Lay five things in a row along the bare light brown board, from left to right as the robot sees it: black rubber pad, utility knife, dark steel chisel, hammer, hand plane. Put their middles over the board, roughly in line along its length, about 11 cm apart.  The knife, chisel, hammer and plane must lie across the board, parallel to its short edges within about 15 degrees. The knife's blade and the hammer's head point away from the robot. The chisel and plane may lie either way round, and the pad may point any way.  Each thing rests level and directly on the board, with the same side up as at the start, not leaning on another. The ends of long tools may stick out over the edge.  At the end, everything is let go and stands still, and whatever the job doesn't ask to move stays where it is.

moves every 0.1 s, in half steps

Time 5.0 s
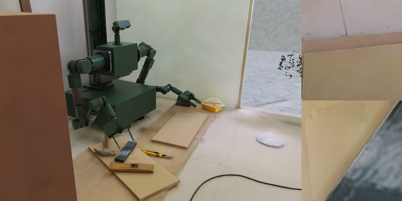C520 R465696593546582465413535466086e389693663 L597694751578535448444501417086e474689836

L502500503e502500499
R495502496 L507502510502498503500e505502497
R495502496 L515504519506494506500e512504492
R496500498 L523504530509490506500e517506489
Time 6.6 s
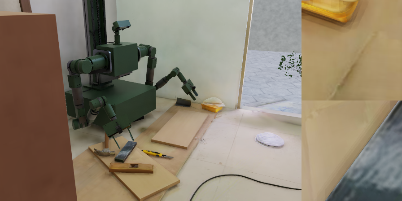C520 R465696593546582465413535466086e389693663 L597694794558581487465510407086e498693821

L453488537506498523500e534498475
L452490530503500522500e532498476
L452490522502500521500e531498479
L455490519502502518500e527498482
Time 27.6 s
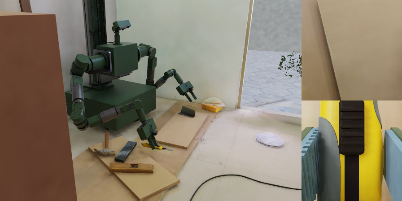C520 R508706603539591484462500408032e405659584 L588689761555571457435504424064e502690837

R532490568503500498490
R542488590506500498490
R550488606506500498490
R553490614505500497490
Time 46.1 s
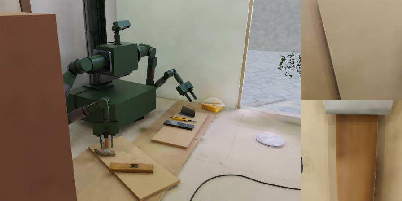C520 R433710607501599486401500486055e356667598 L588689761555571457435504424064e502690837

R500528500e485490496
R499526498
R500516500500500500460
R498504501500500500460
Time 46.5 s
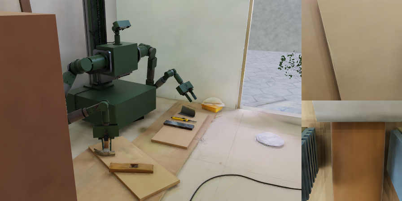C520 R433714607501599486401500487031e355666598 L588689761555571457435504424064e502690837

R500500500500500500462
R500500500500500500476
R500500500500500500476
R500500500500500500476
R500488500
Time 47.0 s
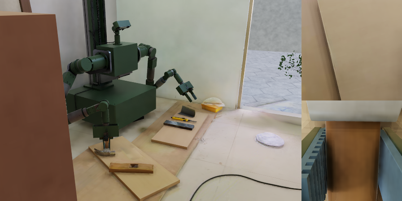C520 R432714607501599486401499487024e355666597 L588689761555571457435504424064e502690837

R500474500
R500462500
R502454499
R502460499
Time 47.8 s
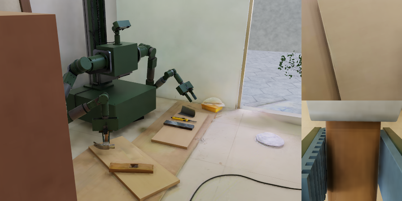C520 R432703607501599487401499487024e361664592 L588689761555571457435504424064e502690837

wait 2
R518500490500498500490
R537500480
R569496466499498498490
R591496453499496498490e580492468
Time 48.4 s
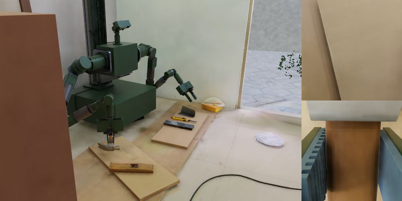C520 R443703601501599486401499485024e370664590 L588689761555571457435504424064e502690837

R611494449501494497490e596486464
R619490448500492500490
R627494467500488500490
R632494485501486497490
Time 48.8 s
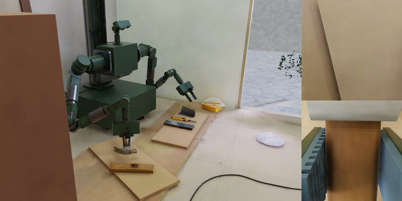C520 R468702592501599487403498478024e393662586 L588689761555571457435504424064e502690837

R633494507501482497490e616482496
R629496524499478498490e616478504
R624494544500476500490
R621496561502474499490
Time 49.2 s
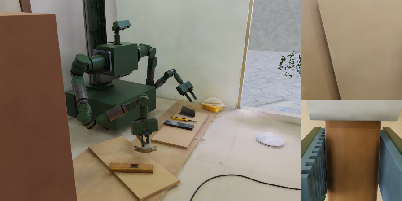C520 R495702599504599488408499462024e417659589 L588689761555571457435504424064e502690837

R612498576499472498490
R603498585499474498490
R594498593502472499490
R591500598500472500490
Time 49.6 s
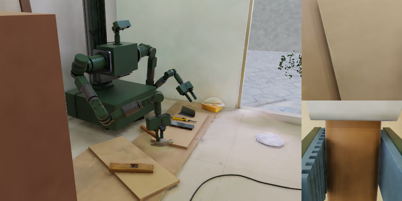C520 R517703617507599489417499444024e437657599 L588689761555571457435504424064e502690837

R588500605500472500490e583498577
R584500607502472499490e578498583
R581502609502472499490
R579500606500472500490
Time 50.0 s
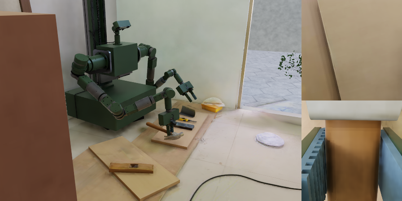C520 R532703636509599491429500429024e453655613 L588689761555571457435504424064e502690837

R582498607499472498490
R582500607501472497490e564478599
R578506604502472499490e559478605
R574512602500474500490
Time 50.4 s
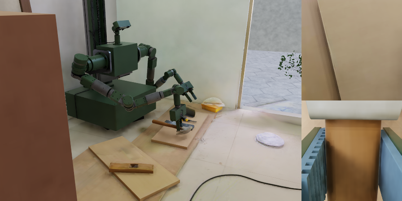C520 R552705661511599493448500415024e467650633 L588689761555571457435504424064e502690837

R546532565500484500490
R517554529500494500490
R504546507
R501528502e491518518
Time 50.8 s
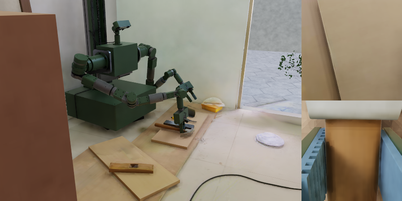C520 R556713666512599493452499412024e470648642 L588689761555571457435504424064e502690837

R502512503502500499522e492516517
R499506503502500499522
R500502500500500500516
hold
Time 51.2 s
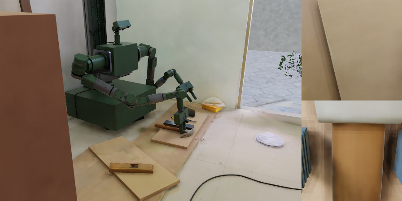C520 R557714667513599494452501412046e469650643 L588689761555571457435504424064e502690837

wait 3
R498480501
R497460502
R489436491499498498500
R481418479
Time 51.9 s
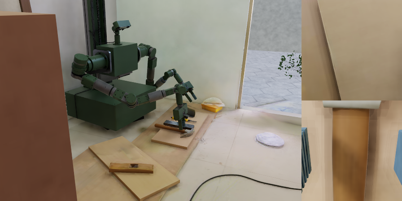C520 R555704666513599493454500411046e469650640 L588689761555571457435504424064e502690837

R455446441499494498505
R434478409501490497505e441550427
R426498398499490498505e427558428
R424504399499490498500
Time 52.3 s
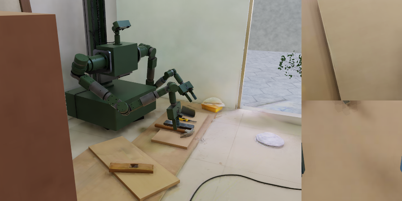C520 R542697648516599494460501408053e458656625 L588689761555571457435504424064e502690837

R424502399499490496506
R425500396499490496505
R425502396499490498505
R426500398499490498500
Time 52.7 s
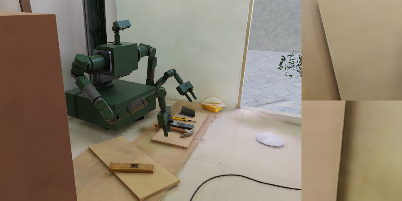C520 R526697626519598495469501405061e441662608 L588689761555571457435504424064e502690837

R424500399499490498505
R423500397498490497505
R423500397498490497506
R423500397499492498500
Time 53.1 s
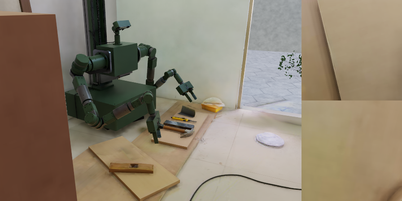C520 R509697605521598495477500403070e421663594 L588689761555571457435504424064e502690837

R423500397499492498505
R424500399499490498500
R423500397499490498505
R424498399499490496500
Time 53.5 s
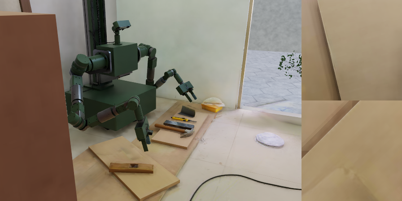C520 R494697583524597497486500401077e401660584 L588689761555571457435504424064e502690837

R424500399499490496505
R424500399499492498500
R432508411499494498500
R440516422499494498500
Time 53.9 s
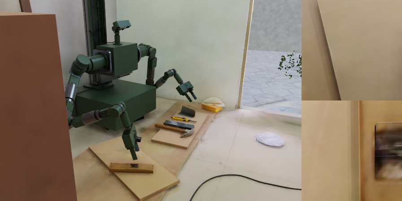C520 R479698563526596498493499400082e384655580 L588689761555571457435504424064e502690837

R458526449
R477534472
R491520490
R497504499
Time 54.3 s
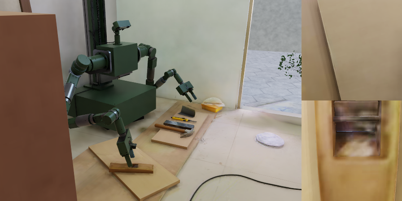C520 R474703557526597498494500400082e378655580 L588689761555571457435504424064e502690837

hold
hold
R504516495501498494500
R509532492499498488500
R502536496500500493500
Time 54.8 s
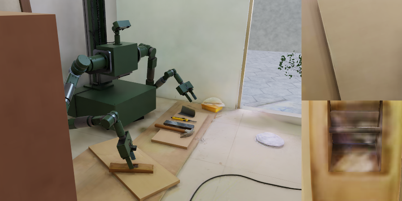C520 R476707557531595498495500400082e376656581 L588689761555571457435504424064e502690837

R499534498
R500530500
R499528503
R498516501500500500460
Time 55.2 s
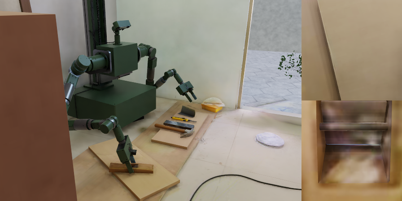C520 R476712557532595499495500400074e375658583 L588689761555571457435504424064e502690837

R500504500500500500460
R500500500500500500460
R500500500500500500460
R500500500500500500460
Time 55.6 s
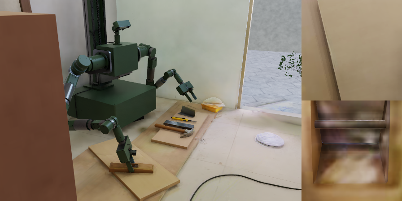C520 R476713557531595498495500400057e375658583 L588689761555571457435504424064e502690837

R500500500500500500460
R500488500
R500474500
R499462498
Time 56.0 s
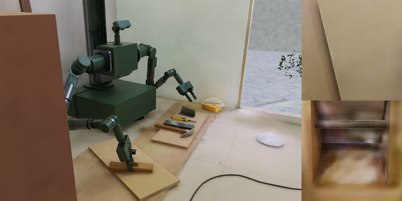C520 R475710557530595499495500400057e375657582 L588689761555571457435504424064e502690837

R501452497
R502458499
R502468499
R502482499
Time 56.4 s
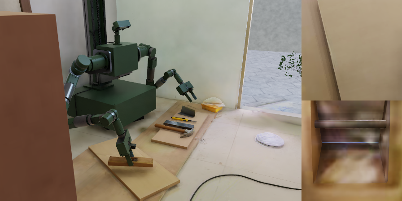C520 R475703557530595499495500400057e376655580 L588689761555571457435504424064e502690837

R502494499
hold
hold
R511498519500502500490
R522496536500504500490
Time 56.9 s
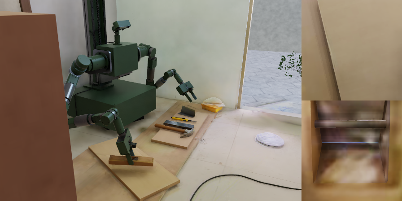C520 R476702559530595498493500400057e378656581 L588689761555571457435504424064e502690837

R541494564500508500490
R554492587500510500490
R564494602500510500490
R570496610499512498490
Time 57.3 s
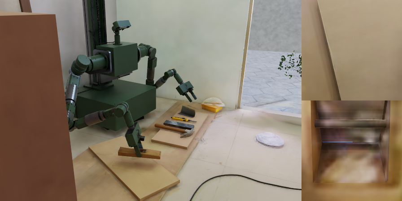C520 R488701578530595495484500401057e389661584 L588689761555571457435504424064e502690837

R572500613499512498490
R569502613500512500490
R570502614500512500490
R572502613500510500490e593516541
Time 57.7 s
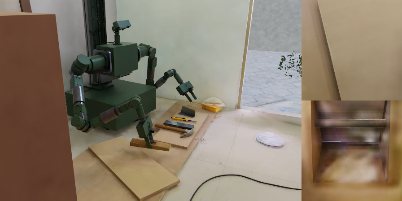C520 R503701603529595492474500403057e408667593 L588689761555571457435504424064e502690837

R572502613500510500490e595512547
R571500612499512498490
R570500614499512498490
R570502614502512499490
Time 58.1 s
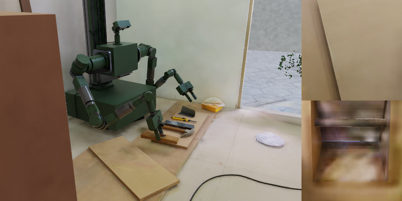C520 R518702626528595489464500407057e428669606 L588689761555571457435504424064e502690837

R568506611502510499490
R566512608500510500490
R540536567500506500490
R517556529
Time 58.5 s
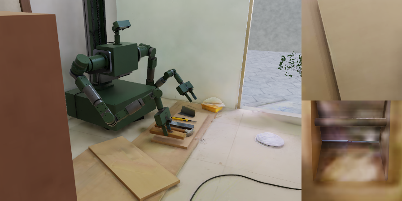C520 R529707644529595488459501409057e440670619 L588689761555571457435504424064e502690837

R503548508
R498530501
R500512500500502500521
R500504500500502500521
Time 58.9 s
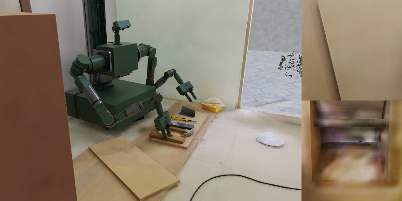C520 R529712644528595487458500409069e438672620 L588689761555571457435504424064e502690837

R502502499500500500515e502496492
Re502494492
hold
hold
